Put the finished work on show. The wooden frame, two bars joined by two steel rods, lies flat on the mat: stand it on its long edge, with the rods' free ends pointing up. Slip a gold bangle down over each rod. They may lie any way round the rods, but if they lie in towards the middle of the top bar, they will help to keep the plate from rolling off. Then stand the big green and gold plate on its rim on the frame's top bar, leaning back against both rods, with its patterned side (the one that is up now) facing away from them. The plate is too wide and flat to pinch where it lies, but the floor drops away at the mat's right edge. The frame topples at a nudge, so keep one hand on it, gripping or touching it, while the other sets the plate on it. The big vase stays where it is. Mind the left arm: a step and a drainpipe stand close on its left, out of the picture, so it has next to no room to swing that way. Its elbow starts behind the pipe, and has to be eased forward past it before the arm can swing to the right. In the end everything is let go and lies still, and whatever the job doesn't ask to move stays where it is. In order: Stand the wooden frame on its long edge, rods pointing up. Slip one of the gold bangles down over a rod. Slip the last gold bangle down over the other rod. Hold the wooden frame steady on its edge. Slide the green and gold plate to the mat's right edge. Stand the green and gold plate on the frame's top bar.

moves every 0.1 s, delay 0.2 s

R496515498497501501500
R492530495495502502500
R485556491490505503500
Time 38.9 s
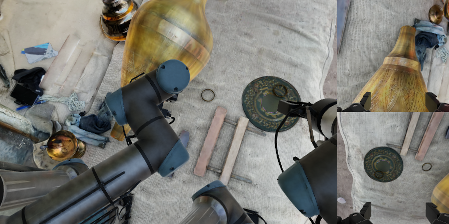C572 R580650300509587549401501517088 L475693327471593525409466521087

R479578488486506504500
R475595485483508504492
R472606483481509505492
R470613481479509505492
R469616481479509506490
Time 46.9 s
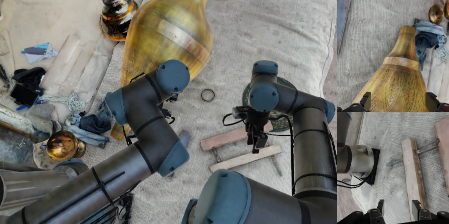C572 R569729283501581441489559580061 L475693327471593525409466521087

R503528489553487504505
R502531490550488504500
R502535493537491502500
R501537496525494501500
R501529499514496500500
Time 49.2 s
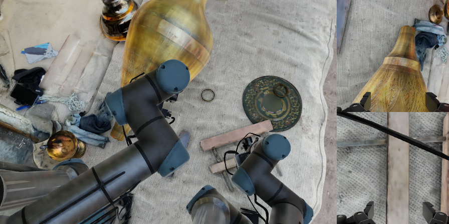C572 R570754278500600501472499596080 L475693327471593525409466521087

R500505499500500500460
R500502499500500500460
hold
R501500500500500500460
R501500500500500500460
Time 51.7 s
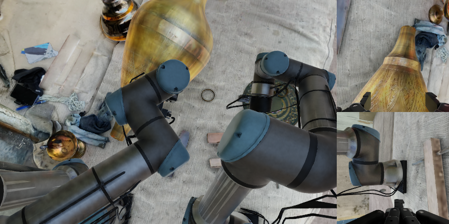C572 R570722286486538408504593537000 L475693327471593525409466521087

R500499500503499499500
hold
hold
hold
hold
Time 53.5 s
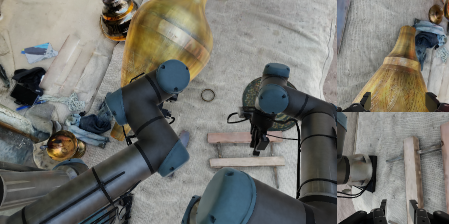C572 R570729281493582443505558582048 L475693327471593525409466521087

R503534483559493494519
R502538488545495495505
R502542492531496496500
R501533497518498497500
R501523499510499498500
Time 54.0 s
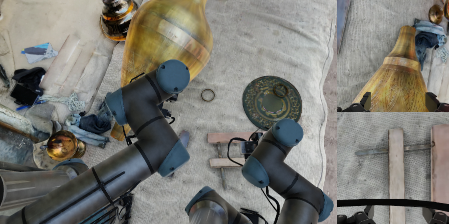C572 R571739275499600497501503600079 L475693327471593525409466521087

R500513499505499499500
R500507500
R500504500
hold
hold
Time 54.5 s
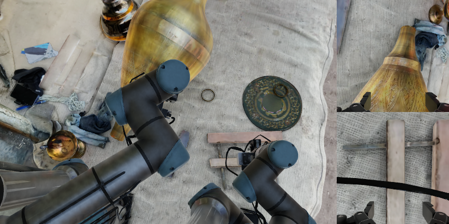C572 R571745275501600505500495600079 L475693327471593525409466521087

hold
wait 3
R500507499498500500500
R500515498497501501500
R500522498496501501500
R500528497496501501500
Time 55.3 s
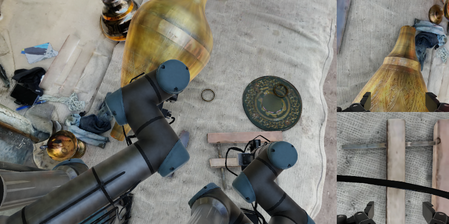C572 R571746275501600505500495600079 L475693327471593525409466521087

R500529497496500501500
R500529497496500501500
R500522498497500500500
R500515499
R500509499498500500460
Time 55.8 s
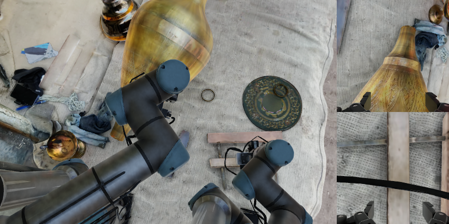C572 R571754274500600501500499600079 L475693327471593525409466521087

R500505499499500500460
R500502500499500500460
R500501500
R500500500500500500460
R500500500500500500460
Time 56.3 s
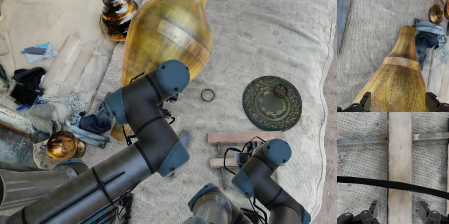C572 R571757274499600499500501600054 L475693327471593525409466521087

R500499500500500500460
R500499500500500500460
R500492501494500500460
R500484501488500500490
R500476502482500499490
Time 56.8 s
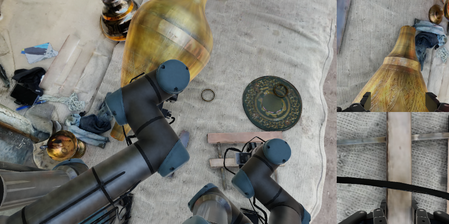C572 R571756274499600499500501600040 L475693327471593525409466521087

R499471502477501499490
R498469501474501499490
R497468501473502499490
R497471501474502500490
R497473501475503500490
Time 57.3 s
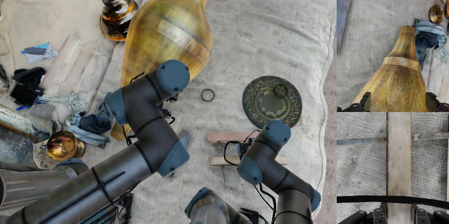C572 R571749274499597477501523597040 L475693327471593525409466521087

R498480501482502500490
R498487501488501500490
R499493500493501500490
R499497500497500500490
hold
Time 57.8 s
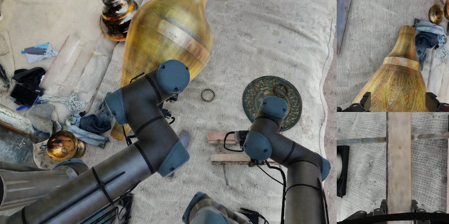C572 R570743274498591458503542591040 L475693327471593525409466521087

hold
hold
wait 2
R499493501493501500490
R498486501486502500490
R497479502478504500490
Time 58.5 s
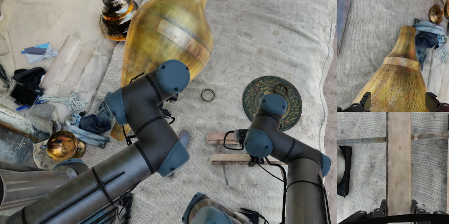C572 R570742274498590457503543590040 L475693327471593525409466521087

R496475503472505501490
R496473505469505501490
R496472506467505501490
R496473508466505502490
R497474509466506502490
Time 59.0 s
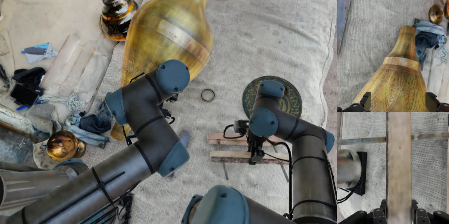C572 R569736275495576436506565576040 L475693327471593525409466521087

R498476511465506503490
R499478512465506503490
R500481515465505504490
R501483516465505504490
R502486518466505505490
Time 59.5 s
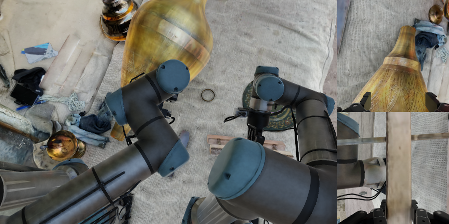C572 R568729278488548413507587548040 L475693327471593525409466521087

R502489520466505505490
R503491520468504505490
R504494521470503505490
R503497517476503504490
R503500513482502503490
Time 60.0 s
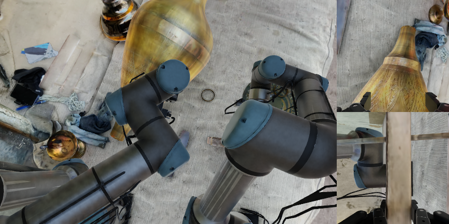C572 R569725284482515403503599515040 L475693327471593525409466521087

R501504509489501502490
R501507505493501501490
R500506502496501501490
R500504501
R500502500
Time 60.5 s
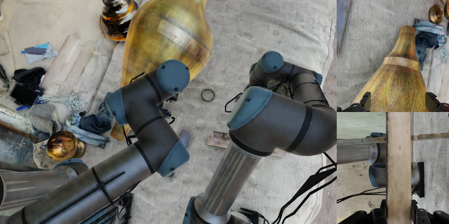C572 R570726287480500402501600500040 L475693327471593525409466521087

hold
hold
hold
hold
R500501500500500500525
R500501500500500500525
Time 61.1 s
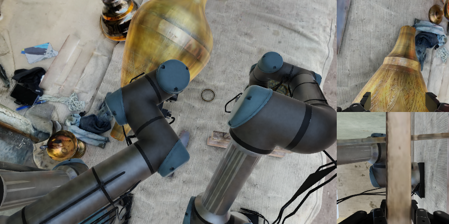C572 R570726288480499402500600499040 L475693327471593525409466521087

R500501500500500500525
R500501500500500500525
R502500514500500500524
R505500527500500500508
R508496546
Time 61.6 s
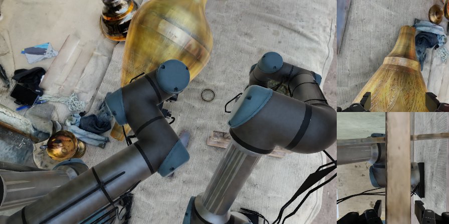C572 R570727288480499402500600499065 L475693327471593525409466521087

R511493560501500500500
R523504567513500497522
R534516570525501494522
R544533563538502491522
R552546557547502489522
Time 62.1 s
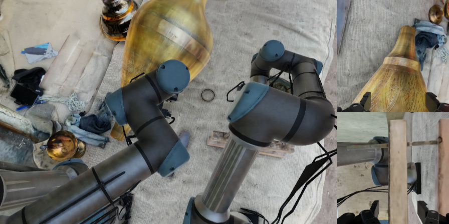C572 R574726303480505402502600504066 L475693327471593525409466521087

R556550553553502488511
R558548553556502487500
R558540556557502487500
R558531561557502486500
R557519567558503486500
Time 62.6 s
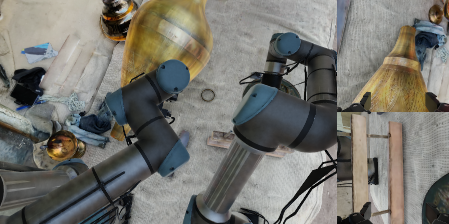C572 R590741320481554418514584553087 L475693327471593525409466521087

R556509572558503486500
R554501575557502486500
R553495577557502487500
R546504568549502488500
R538515558541501490500
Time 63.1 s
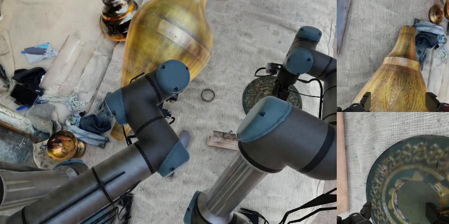C572 R607747340491593465526537589087 L475693327471593525409466521087

R526525539528501493500
R516532524517500496500
R509527512509500498500
R504520505504500499500
R502512502
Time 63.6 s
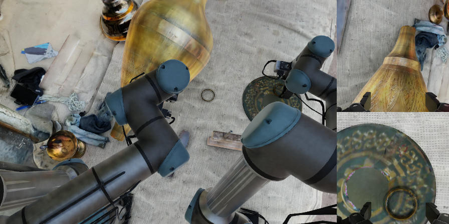C572 R616753354499600498529502596087 L475693327471593525409466521087

R501506500
R500503500
R500502500
hold
hold
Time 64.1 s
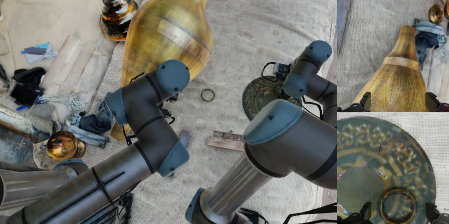C572 R617756355500600499529501596087 L475693327471593525409466521087

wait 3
R502504499
R503508498
R503508498
R503507498
R502504499500500500467
R501503499500500500467
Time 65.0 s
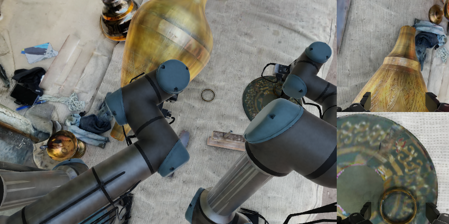C572 R617757354500600499529501596087 L475693327471593525409466521087

R501502500500500500467
hold
R500500500500500500479
R500500500500500500493
R500500500500500500494
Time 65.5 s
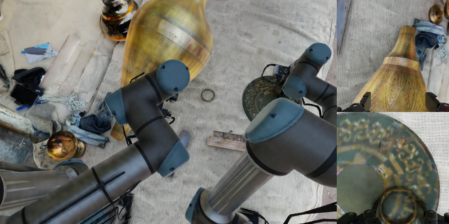C572 R618758354500600499529501596061 L475693327471593525409466521087

R500500500500500500494
R500484499500500500494 L507509491497494496474
R500469499 L513518483494488493474
R498448483500499498490 L523531471490479488474
R497430468500499496490 L529541462486472484490
R495424445499498493490 L535545455484467481481
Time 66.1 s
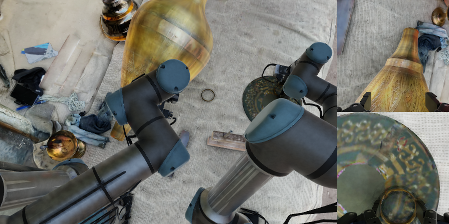C572 R617755354499600499529501596061 L477695325473594520406470517081

R493424426498498491490 L539546452483465480500
R492426414498498489490 L542543451482463479500
R492428406498498489490 L543540451482463479500
R491429403497497488490 L544536454481463478500
R491429401497497488490 L545532456481463478500
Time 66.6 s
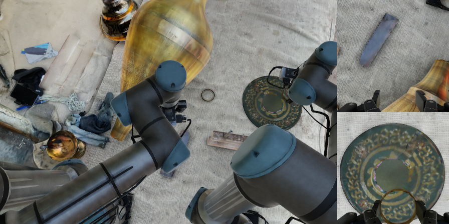C572 R616732335508600498527500596061 L488709311490599497401490486061

R490430401497497488490 L545527461481462478500
R490430400497497488490 L546523465481462478500
R488430401497497488490 L545518470481462478500
R485430402497497487490 L545514475481463478500
R472432416497497487490 L544510481481463478500
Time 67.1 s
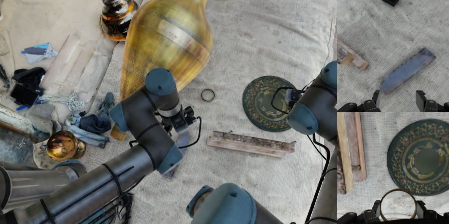C572 R613711305520598495524500597061 L502717299519596479414505449061

R458435430497497486490 L543507487481463478500
R452459458497498488490 L541503494481463478500
R449482483498498490490 L540501500481463478500
R460507496499499493490 L537498507481463478500
R472524502499499496490 L535496513481464479500
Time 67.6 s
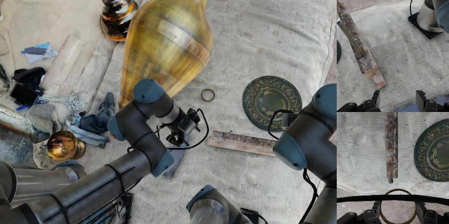C572 R602693285533594493521500598061 L515720294549583475443509419061

R481540502 L529495515484468481500
R486552502 L524495515486473484500
R489558501 L516496511490481489500
R490561501 L510498507494488493500
R491553501 L505499504496493496500
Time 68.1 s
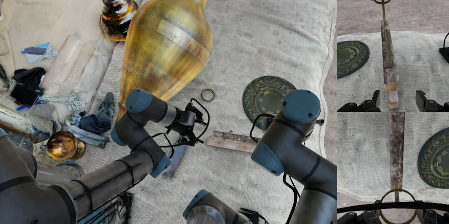C572 R595703285536593492521500598061 L525719298571568482474502403061

R493546501 L502500502498497498500
R495531500
R497519500
R498510500
R499505500
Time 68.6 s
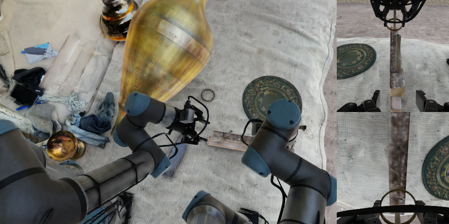C572 R593717286536593492520501598061 L526718299575565484480500402061

R499502500
hold
hold
hold
hold
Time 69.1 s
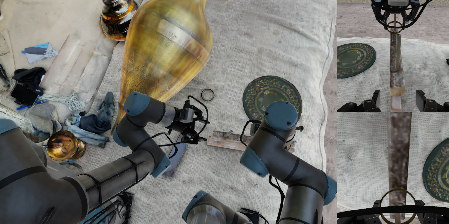C572 R592719286536593492520501598061 L526719299575565484480499402061

R500499500500500500527
R500498500500500500527
R500499500500500500527
R501499500500500500527
R499485501500500500519
R497472501500500500505
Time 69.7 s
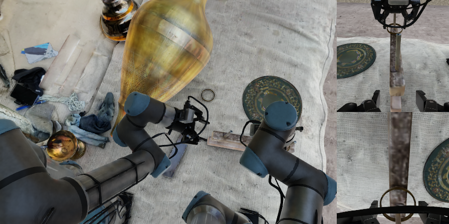C572 R592718286536593492520501598082 L526719299574565484480499402061

R493448502
R490429502
R486424511499491500500
R483424519498483501500
R480456532496469502500
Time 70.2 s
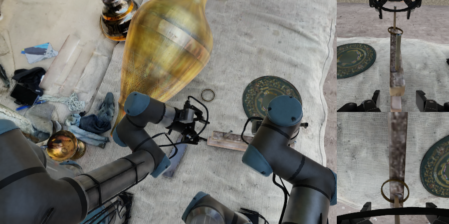C572 R591705286536593492520501598087 L526719299574565484480499402061

R478488542495458503500
R478516550493450504500
R478535555493446505500
R477545557492443505500
R477551558492442505500
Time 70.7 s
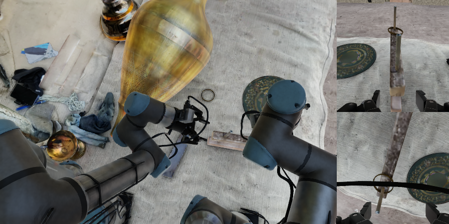C572 R585697298535594501482505598087 L526718299575565484480499402061

R475553558492441505500
R474554558492441505500
R470554557492441505500
R467553556492441505500
R461552555492441505500
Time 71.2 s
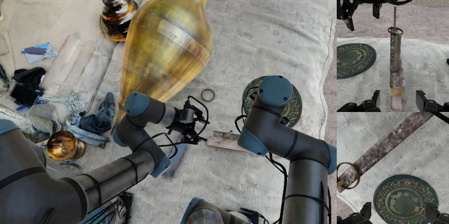C572 R578712316525596512429510569087 L526718299575565484480499402061

R456551554493441505500
R449550553493442505500
R444550552493442505500
R438549550492442504500
R435549549492441504500
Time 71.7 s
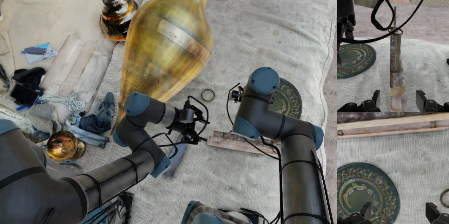C572 R566727332511598515401509514087 L526718299575565484480499402061

R433549548492442504500
R432549547493443505500
R438552538494454504500
R443554529495464504500
R454551518497477502500
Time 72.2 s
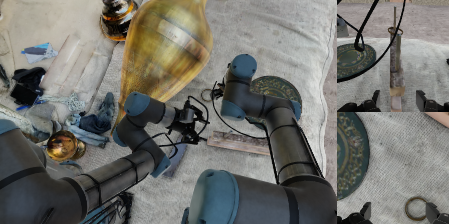C572 R547741347499599510411504455087 L526718299575565484480499402061

R464547510498486501500
R476534505499493501500
R485523502499496501500
R492513501
R495507500
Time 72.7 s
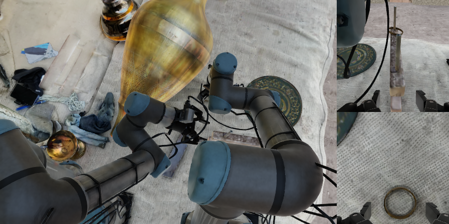C572 R535755352495600507421501439087 L526718299575565484480499402061

R498504500
R498503500
R499502500
hold
hold
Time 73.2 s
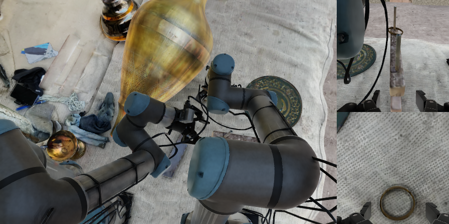C572 R534756352495600506422500438087 L526718299575565484480499402061

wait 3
R501504500
R501508501
R501508501
R501507500
R501505500500500500467
R501503499500500500467
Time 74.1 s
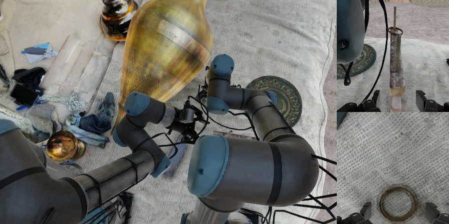C572 R534758352495600507422500438087 L526718299575565484480499402061

R501502499500500500467
hold
R500501499500501500479
R500501500500501500493
R500501500500501500494
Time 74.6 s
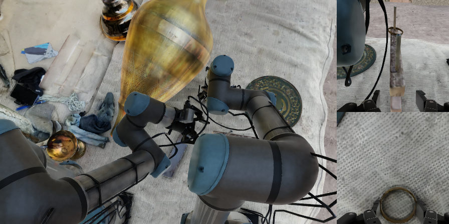C572 R534758352495600507422500438061 L526718299575565484480499402061

R500501500500500500494
R500501500500500500514
R500501500500500500505
R500501499500500500505
R501502499500500500505
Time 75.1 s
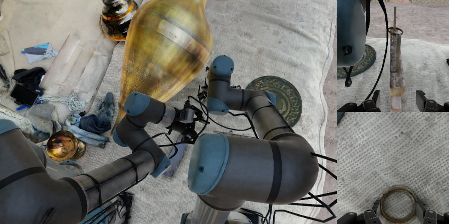C572 R534759352495600507421500438061 L526718299575565484480499402061

hold
hold
R500500500500500499489
R500500500500500500489
R500500500500500500489
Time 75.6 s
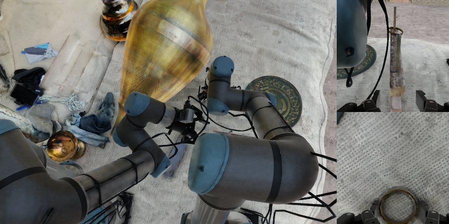C572 R535759352495600507421500438066 L526718299575565484480499402061

hold
R499500500500500500494
R499500500500500500494
R499500500500500500494
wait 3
R506486500
R511471499
R525453493498511501490
R537438488496522502490
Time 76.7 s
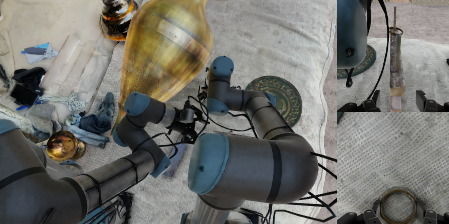C572 R535758352495600506421500438061 L526718299575565484480499402061

R545438481493536504490
R550441475490546506490
R551445470489554507490
R550449467488558507490
R543450464488560507490
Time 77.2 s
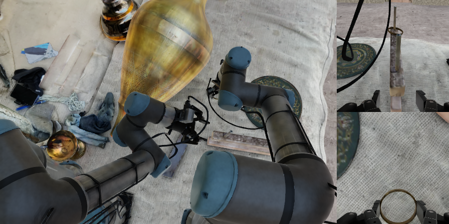C572 R546742347492600502406493466061 L526718299575565484480499402061

R537450461487561507490
R526449457487561507490
R518448454487561507490
R507447450487561507490
R498446446487562508490
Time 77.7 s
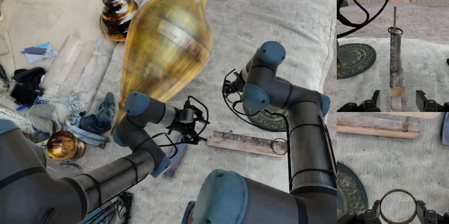C572 R558727335484599496405485529061 L526718299575565484480499402061

R489445443487562508490
R482444440487562508490
R478444439487562507490
R475444438487561507490
R474444438487561507490
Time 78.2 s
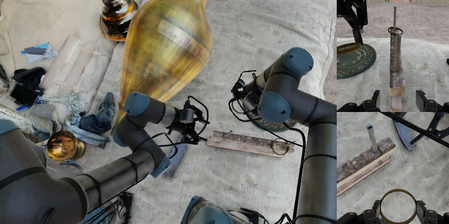C572 R555710318473596497444487582061 L526718299575565484480499402061

R473445438487561508490
R477460445489554507490
R480474452490547506490
R487498467493532504490
R492516479496521503490
